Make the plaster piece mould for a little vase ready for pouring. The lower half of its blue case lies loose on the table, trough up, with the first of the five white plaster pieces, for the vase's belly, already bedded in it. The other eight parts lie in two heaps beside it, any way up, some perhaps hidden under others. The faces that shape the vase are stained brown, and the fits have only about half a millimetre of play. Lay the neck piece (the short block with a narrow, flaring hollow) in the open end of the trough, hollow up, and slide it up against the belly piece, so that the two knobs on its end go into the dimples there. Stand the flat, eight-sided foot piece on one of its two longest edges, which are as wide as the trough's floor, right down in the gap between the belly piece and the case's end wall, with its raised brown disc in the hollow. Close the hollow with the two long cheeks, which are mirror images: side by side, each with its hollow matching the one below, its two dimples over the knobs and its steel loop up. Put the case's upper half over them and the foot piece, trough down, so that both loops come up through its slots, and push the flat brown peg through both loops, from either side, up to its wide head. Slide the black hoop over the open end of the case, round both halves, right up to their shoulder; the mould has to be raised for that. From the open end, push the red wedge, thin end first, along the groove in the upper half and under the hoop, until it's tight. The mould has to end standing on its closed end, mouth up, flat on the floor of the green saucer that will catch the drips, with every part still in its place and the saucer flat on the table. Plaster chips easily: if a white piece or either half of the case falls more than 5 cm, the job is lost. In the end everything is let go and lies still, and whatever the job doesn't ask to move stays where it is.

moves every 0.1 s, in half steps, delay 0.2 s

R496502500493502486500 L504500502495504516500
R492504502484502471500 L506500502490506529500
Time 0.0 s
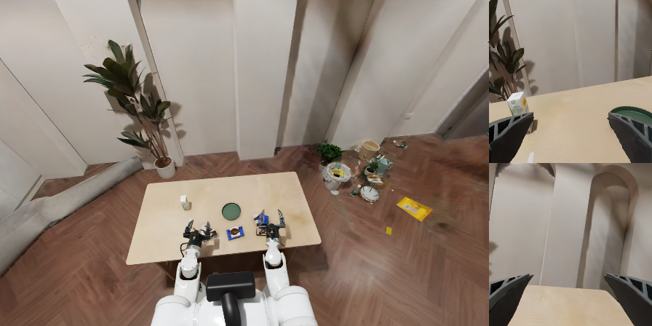C547 R543760402503484599599484494079e546766260 L438770390506515599599512492080e435764247

R486498501482500467500 L510492505490508535500
R486498499484500467500 L512492505490510535500
R486498499484498465500 L512490505490512533500
R486498501484496465500 L512492505490512533500
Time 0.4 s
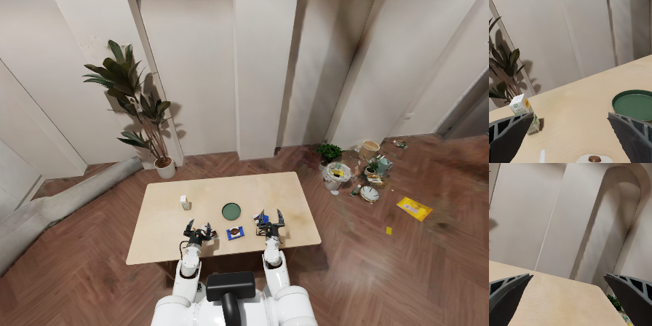C547 R541762402503496600592462496079e549766260 L438771390506525597593534485080e429764250

R486496501484496467500 L512492505490512533500
R484496501484496467500 L512492505490514533500
R484494503484492465500 L512490507490516533500
R486496503484492465500 L510492507490516533500
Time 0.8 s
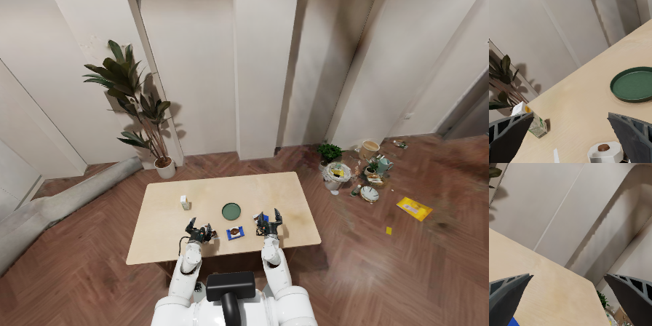C547 R539763402502509600580441504079e555766262 L440770391507535594580554474080e419762255

R488494503486492465500 L510492505490516533500
R486496503486490467500 L512492505490518533500
R488494503486488467500 L512490505490518533500
R488494503486488465500 L510492507492518534500
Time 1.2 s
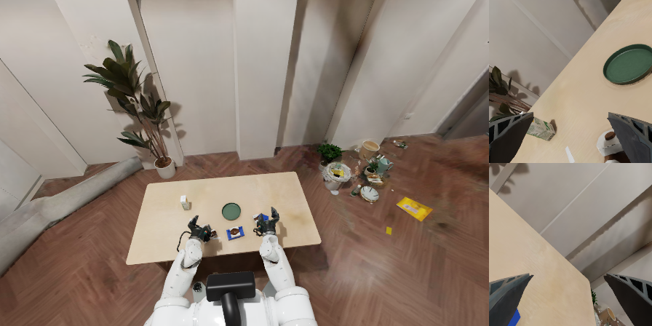C547 R536764402499523597561423519079e565763269 L442770392508546589559569459080e406757263

R488494503486486465500 L510492507492520532500
R486494503486484467500 L510494505490520531500
R490492503486484467500 L506494506490520531500
R490492503486484467500e535474546 L508494506490522529500e475472543
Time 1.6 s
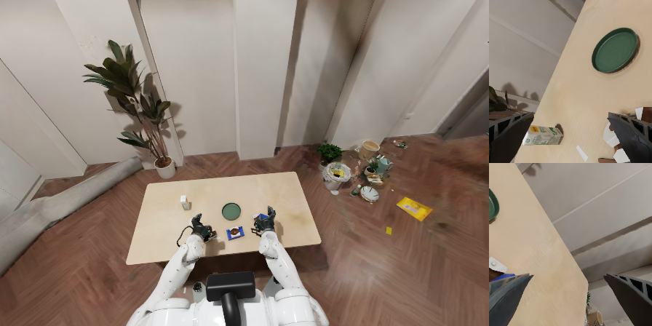C547 R533765402496536593539414534079e574759278 L444770392509554584536577447080e397750272

R490492505488482467500e527476544 L506494506490522529500e482474541
R486494503488482469500 L508494506490522529500
R490494503488482467500 L508494506490524529500
R490494505488480469500 L508492506490524527500
